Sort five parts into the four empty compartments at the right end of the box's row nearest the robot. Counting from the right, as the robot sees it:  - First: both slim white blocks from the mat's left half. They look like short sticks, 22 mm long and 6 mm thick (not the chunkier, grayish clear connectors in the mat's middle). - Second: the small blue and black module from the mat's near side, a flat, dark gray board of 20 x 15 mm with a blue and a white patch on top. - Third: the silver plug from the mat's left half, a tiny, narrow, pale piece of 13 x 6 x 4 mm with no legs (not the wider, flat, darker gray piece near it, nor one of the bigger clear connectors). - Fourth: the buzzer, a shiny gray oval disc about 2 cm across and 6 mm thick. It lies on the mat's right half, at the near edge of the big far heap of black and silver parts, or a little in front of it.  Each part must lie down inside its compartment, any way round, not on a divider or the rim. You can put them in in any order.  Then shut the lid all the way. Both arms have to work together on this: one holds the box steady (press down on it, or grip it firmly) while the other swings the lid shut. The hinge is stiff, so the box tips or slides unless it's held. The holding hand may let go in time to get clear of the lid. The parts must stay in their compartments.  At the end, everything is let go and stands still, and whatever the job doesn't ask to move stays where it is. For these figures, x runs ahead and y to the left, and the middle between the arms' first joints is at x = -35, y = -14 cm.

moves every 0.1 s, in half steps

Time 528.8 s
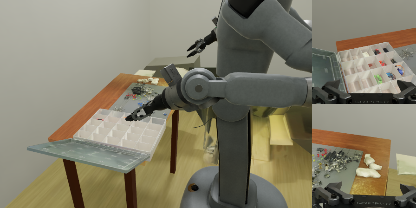C530 R542609594420559509511500599102e675568534 L481608436435558549560498580102e618560380

L504512528495498492483
L508524554491494483483
L506506550495498490487e459494457
L506508552495500492479e434454417
L510526555493498486482
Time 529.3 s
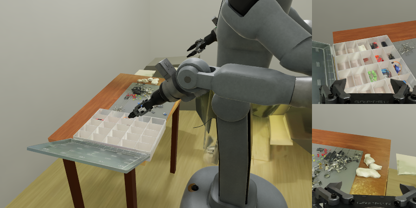C530 R542609594420559509511500599102e675568534 L481613446440567543555497583076e604558369

L517528571493500486488
L517528567491498487480e350480429
L515526571493498486482e338502454
L513526571493500486487
L511526569493498486479
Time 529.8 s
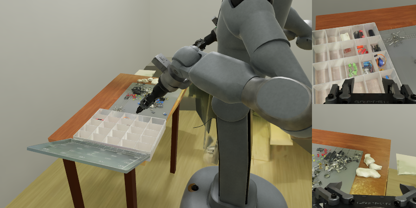C530 R542609594420559509511500599102e675568534 L485620461447577536552495585051e571557356

L507526568493498486482e364556530
L507528566493498488488e377558543
L505528564491496489479
L509530570493496486482
L505526570493498486487e422566582
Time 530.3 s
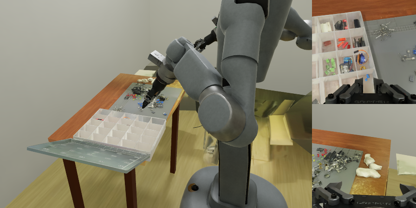C530 R542609594420559509511500599102e675568534 L488628480457586528548495588018e542576372

L505528566493496486500e428558586
L503528566493496488500
L507530566493496486500
L507528566491496487500e359468567
L503528566491494487500e318424562
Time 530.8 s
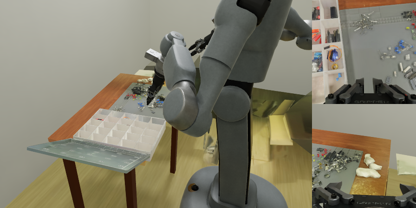C530 R542609594420559509511500599102e675568534 L491634498468592522544494590016e520582393

L494528555489496491500
L501528560489496487500
L505526560489496485500e410454589
L492518549491496491500
L497518538491494489500
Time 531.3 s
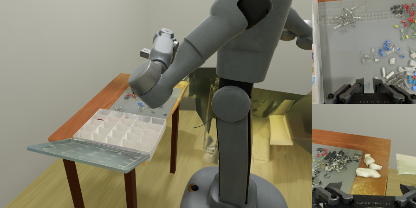C530 R542609594420559509511500599102e675568534 L492640512479597513540496592016e496571411

L500518532491494487500e464474557
L492512529493494490500
L495510518496496494500
L499508516495496492500e474470532
L499506516493496490500e466460533
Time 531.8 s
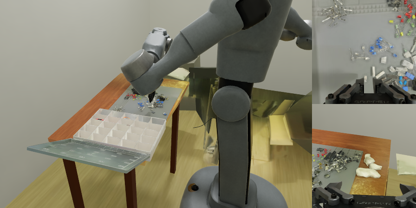C530 R542609594420559509511500599102e675568534 L493643518488599507536498593016e490566422

L489504515494496494500
L497506510496498494500
L499506508496498494500e479468520
L497504510493496490500e472456528
L493502511493494486500
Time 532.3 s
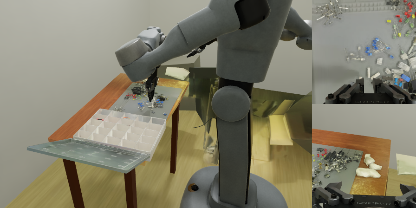C530 R542609594420559509511500599102e675568534 L494643521496600502534499594016e485559429

L493504509493494488500
L492502505496496494500e489480517
L496500502e491480509
L496500500
hold
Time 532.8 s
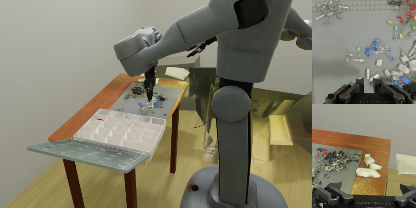C530 R542609594420559509511500599102e675568534 L493644521500600499532501595016e483556432

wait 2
L498524502500504500500
L494546502500506500500
L498548498500506500500
L498538496500506500500e497492508
L500524498e493484509
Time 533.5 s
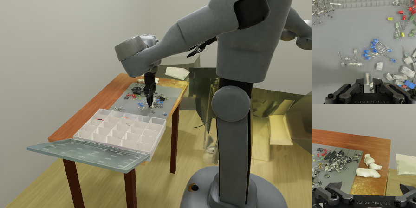C530 R542609594420559509511500599102e675568534 L493653522500600500536500593016e484557433

L496512498
L498504500500502500494
L500500500500502500494
L498500500500500500492
L498500500500500500494
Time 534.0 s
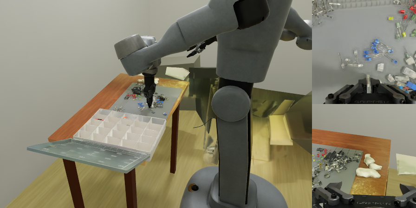C530 R542609594420559509511500599102e675568534 L492654522500600500537500593006e483556433

L498500500500500500495
hold
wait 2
L500476500500500500504
L500452500
L498426502
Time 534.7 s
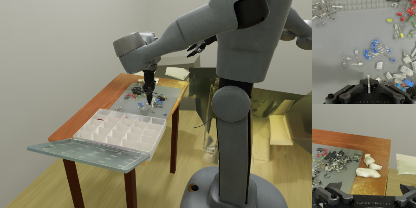C530 R542609594420559509511500599102e675568534 L492648522501600500537500593004e482554433

L500416502
L498446502e486466501
L498482500e492480503
L500502496
hold
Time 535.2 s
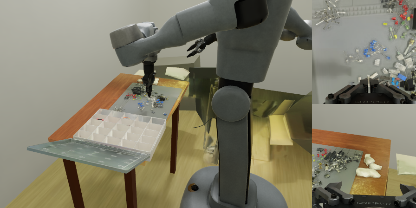C530 R542609594420559509511500599102e675568534 L492639522500600500537500593004e480549433

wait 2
L506498479500516500500
L509498461500530502500
L510498451500536502500
L514496453500538500500e488456469
L512496453500538500500e486446471
